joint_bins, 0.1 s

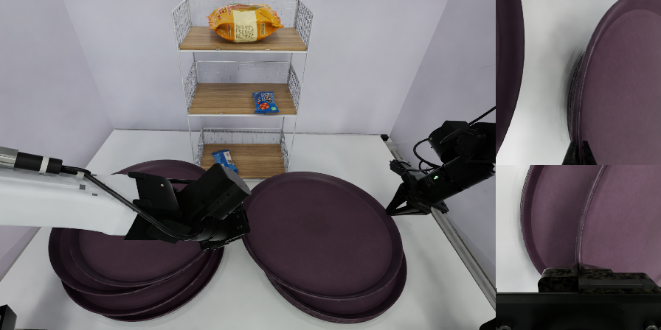R joints -2 89 62 -57 -29 0, 287 -328 128, 10 48 -87, -2 88 48, 3. L joints -64 99 65 -18 -15 -72, 234 21 128, 49 -41 -77, 9 -86 51, 6. Camera -84 5 589, 75 0 -66, 1 -100 1

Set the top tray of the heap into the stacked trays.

124 139 135 125 128 114 0 120 137 135 124 118 114 0
